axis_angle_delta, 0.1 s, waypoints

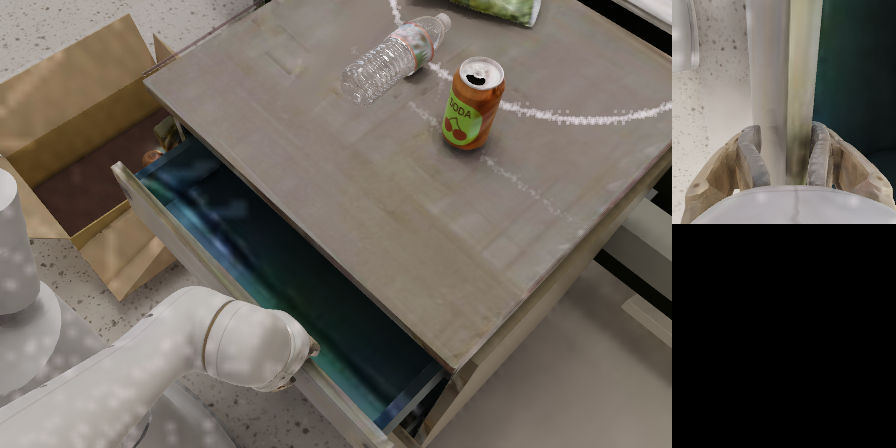R 247 -155 -147, 34 -1 -94, 94 2 34, 37. Camera 105 -381 670, 35 37 -86, 73 -69 0

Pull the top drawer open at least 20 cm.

position: -5.0 -0.2 -0.2; rotation: 0.35 0.94 -0.06 8.0; gripper: 2.8
